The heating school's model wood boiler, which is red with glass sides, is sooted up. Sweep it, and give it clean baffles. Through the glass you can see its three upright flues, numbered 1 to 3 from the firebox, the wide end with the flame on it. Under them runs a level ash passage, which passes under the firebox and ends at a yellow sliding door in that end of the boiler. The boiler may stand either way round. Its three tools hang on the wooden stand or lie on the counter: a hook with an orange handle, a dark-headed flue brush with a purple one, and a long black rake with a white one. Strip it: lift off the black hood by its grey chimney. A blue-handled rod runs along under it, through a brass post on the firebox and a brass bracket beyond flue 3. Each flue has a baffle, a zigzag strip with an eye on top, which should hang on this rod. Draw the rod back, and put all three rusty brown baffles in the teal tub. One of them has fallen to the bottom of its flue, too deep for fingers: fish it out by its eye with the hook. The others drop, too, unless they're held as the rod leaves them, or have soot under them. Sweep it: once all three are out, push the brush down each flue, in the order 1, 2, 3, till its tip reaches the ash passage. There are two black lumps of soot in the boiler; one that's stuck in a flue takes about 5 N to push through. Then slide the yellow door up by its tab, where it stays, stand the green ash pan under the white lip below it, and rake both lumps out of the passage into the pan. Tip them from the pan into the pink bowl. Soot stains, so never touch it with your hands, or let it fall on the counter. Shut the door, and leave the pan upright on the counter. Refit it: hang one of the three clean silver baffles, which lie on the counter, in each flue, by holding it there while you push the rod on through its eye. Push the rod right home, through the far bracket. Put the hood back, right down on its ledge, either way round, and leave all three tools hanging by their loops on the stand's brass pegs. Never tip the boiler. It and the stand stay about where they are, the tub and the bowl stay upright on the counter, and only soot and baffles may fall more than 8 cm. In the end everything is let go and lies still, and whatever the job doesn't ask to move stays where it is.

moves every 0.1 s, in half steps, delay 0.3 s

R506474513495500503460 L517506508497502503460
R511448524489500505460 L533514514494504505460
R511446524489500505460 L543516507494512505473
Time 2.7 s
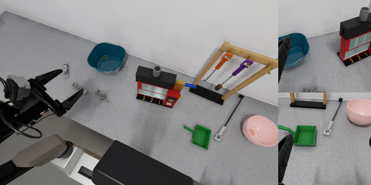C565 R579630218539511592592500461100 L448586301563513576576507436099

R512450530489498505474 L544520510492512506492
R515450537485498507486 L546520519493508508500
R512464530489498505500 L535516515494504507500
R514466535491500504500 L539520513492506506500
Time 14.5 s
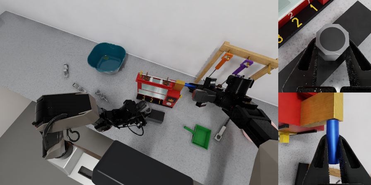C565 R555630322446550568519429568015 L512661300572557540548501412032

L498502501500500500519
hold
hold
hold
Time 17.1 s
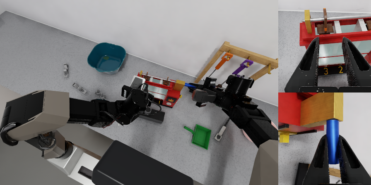C565 R555630322446550568519429568015 L505622321531536588594501467029

hold
hold
hold
hold
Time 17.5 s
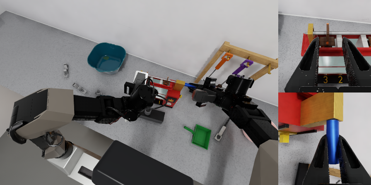C565 R555630322446550568519429568015 L506620324526534590596500472029

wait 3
L504514514500500500488
L505526526500500500488
L502526523501498502494
L501524522
L506518522
L504516522
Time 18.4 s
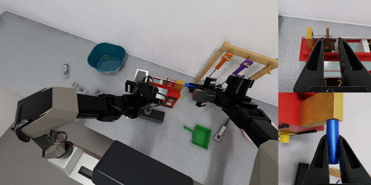C565 R555630322446550568519429568015 L507622327526534590596499473018

L502510514
L503506512
L506506513
L505506515
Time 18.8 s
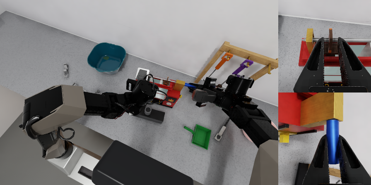C565 R555630322446550568519429568015 L507625330525534591596500473018

L503506516
L505506515
L503504512
L503504505500500500483
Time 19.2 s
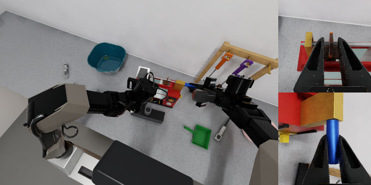C565 R555630322446550568519429568015 L508626333525534591596501473018

L501500502500500500483
L502498499500502500495
hold
hold
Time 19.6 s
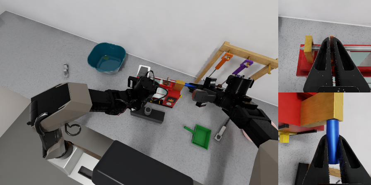C565 R555630322446550568519429568015 L508627335525534591596501474005

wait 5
R520500495
R540502491
R533500491
R533500491
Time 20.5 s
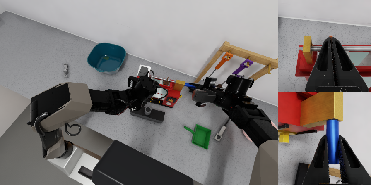C565 R556630322446550568519429568015 L509627335525534590596501473003

R533500489
R537500490
R525500493
R520500495
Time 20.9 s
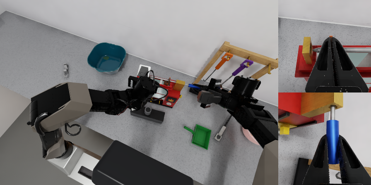C565 R561630320445549567519429568015 L509627335526534590596500473003

R520500495
R523500494
R522500494
R520500495
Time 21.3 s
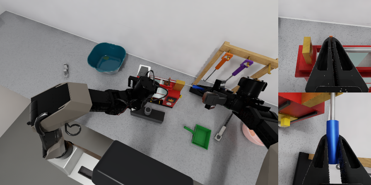C565 R564630319445549567519429568015 L509627335526534590596500473003

R520500495
R516500497
R510502498
R506502499
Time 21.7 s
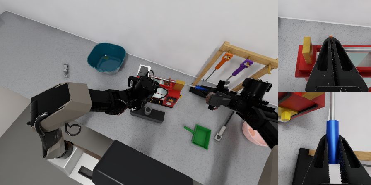C565 R568630318445549567519429568015 L509627335526534590596500473003

R506500499
R506502499
R506502499
R504500500
hold
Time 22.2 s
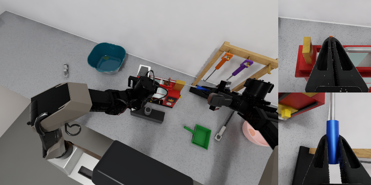C565 R569630318445549567519429568015 L509627335526534590596500473003

hold
hold
L500466500
L500430500
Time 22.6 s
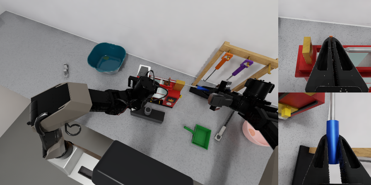C565 R569630318445550567519429568015 L509627335526534590596500473003

L503388501502498495498
L503366501503498492498
L501378513503504483498
L503394525504510474498
L488436541503512477498
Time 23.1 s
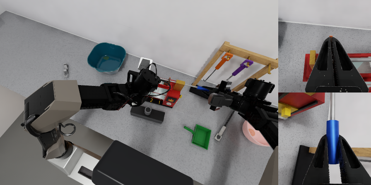C565 R569630318445550567519429568015 L508615335524536590596503473003

L474464554502510481498
L460494556500508491498
L452508553499506498498
L447518548499506503498
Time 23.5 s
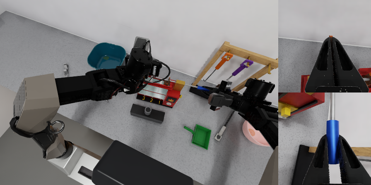C565 R569630318445550567519429568015 L509599340537531588593490465004

L448520544500506504498
L446522540501504506498
L448524539502504508498
L449524537502504508498
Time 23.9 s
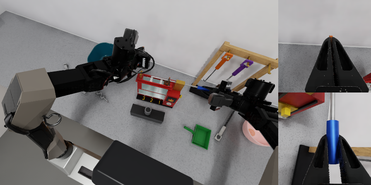C565 R569630318445550567519429568015 L502602349544532584590489457004

L449526537501502506498
L448526535503502505498
L448528535503502505498
L448530535502502504498
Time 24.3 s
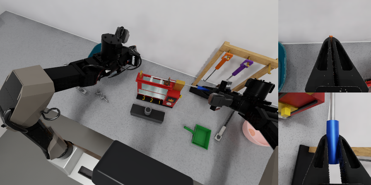C565 R569630318445550567519429568015 L494607355546534582588495452004

L448530535502502504498
L448532535502502504498
L450534534501502502498
L450538536501502502498
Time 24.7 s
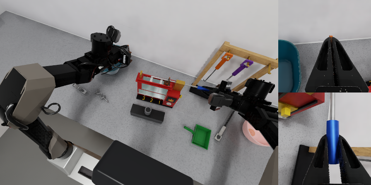C565 R569630318445550567519429568015 L485612361549534580586498449004

L450540536
L450540536501500502498
L452542535501502502498
L452542535
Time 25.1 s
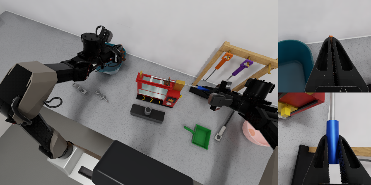C565 R569630318445550567519429568015 L477617367551533579584500446004

L452544535498502501498
L454544534
L451546538498500501498
L454548534498502501498
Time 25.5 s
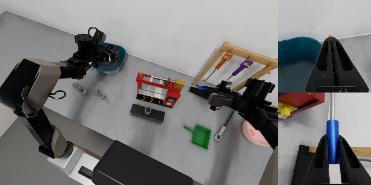C565 R569630318445550567519429568015 L469624373553532578582501443004

L454548534498502501498
L454548534498502501498
L455548536498502501498
L455546536498502501498
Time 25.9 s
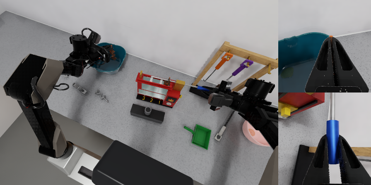C565 R569630318445550567519429568015 L461631379556532577580501441004

L455544536498502501498
L455544536496504502498
L457544535
L470530525
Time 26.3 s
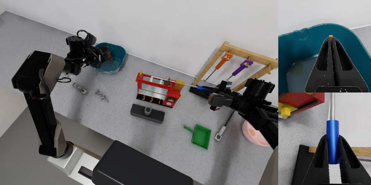C565 R569630318445550567519429568015 L454639385558533574578501438004

L478532519497500499498
L483530516499504498498
L482528517
L483524512
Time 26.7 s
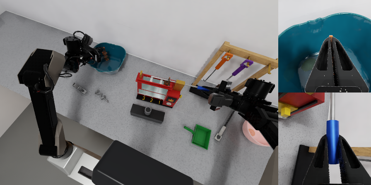C565 R569630318445550567519429568015 L447646390559534573577501437004

L492520506
L497516503
L499516503500502500498
L499518503
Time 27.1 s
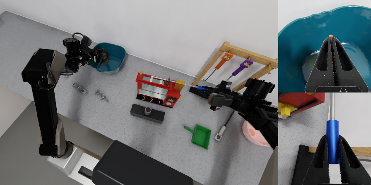C565 R569630318445550567519429568015 L445650392560534572577500436004

L499520503
L499518503
L500514500
L500508500
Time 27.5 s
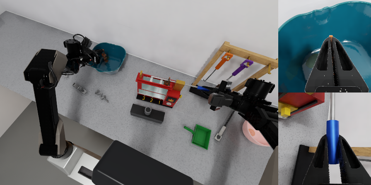C565 R569630318445550567519429568015 L444653392561534572576500435004

L500504500
L502502499500500500516
L502500499500500500516
L502500499500500500511
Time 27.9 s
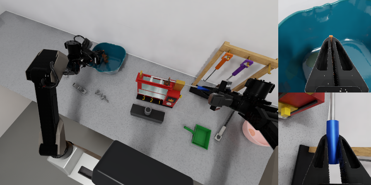C565 R569630318445550567519429568015 L444654393561534572576500435004

hold
hold
hold
hold
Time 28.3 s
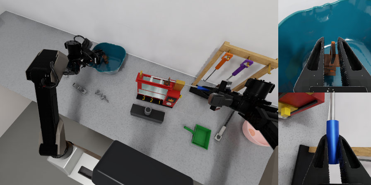C565 R569630318445550567519429568015 L444654393561534572576500435018

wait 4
L488474483
L475448465
L492434459503496501511
L511434462504492500511
L537448461503494501506
L552458461503496501500
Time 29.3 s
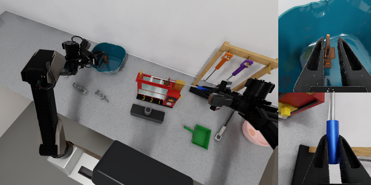C565 R569630318445550567519429568015 L442652388560536571577499436020

L557462461502498499500
L556464459501498497500
L555464462502498499500
L555464462502498499500
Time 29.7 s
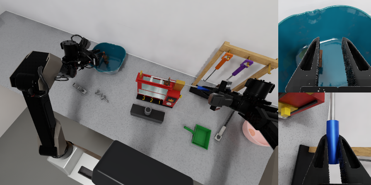C565 R569630318445550567519429568015 L447644382555536575581500441028

L555466462502498499500
L556468459502498499500
L556468459501498497500
L556468459
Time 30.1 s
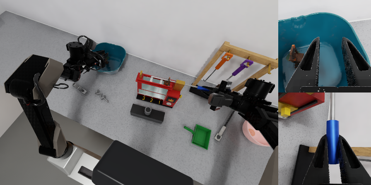C565 R569630318445550567519429568015 L455638376552536578583500444028

L556468459502500499500
L553468458502498499500
L557468456
L555468457502500499500
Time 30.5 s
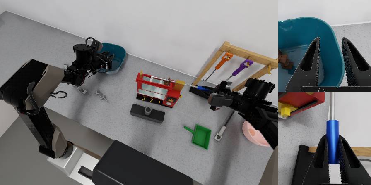C565 R569630318445550567519429568015 L464634369549535580585500448028

L556468459
L558466458503500497500
L556468459503498497500
L558470458
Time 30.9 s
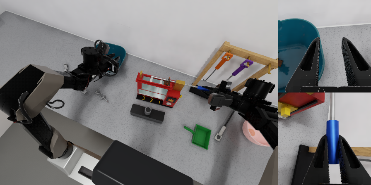C565 R569630318445550567519429568015 L472630362546536581587501451028

L558472458502500499500
L558472458502498499500
L559476455499500498500
L559476455499500498500
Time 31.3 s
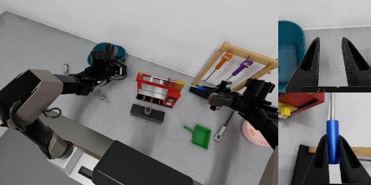C565 R569630318445550567519429568015 L481625355543535583589501454028

L557478456501498497500
L559480455501498497500
L561488455500498500500
L561492455500498500500
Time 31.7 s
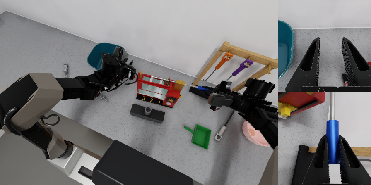C565 R569630318445550567519429568015 L490621348539535585591501458028

L562498454498498501500
L561500455498498501500
L563502456500498500500
L561504456500498500500
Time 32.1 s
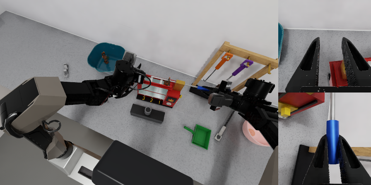C565 R569630318445550567519429568015 L499618341535534587593501463028

L561508455498498501500
L559508455
L561510455498498501500
L559510455500496500500
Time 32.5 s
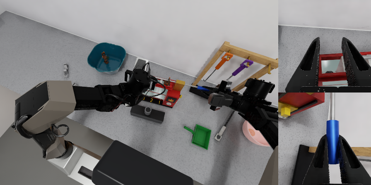C565 R569630318445550567519429568015 L508618334531534589595500467028

L543510469
L538512472
L533508476500498500500
L537506474
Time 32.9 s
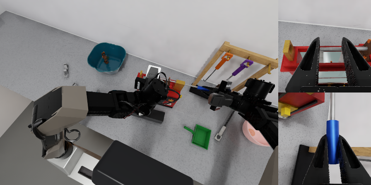C565 R569630318445550567519429568015 L518618327528534590596500470028

L526508479
L521508484
L517504485500498500500
L519502485
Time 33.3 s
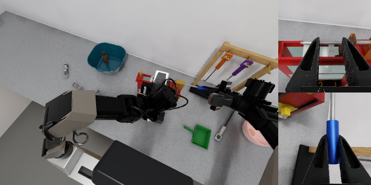C565 R569630318445550567519429568015 L523619323527534590596500471028

L519504485
L518504487
L517502488500498500500
L517502488
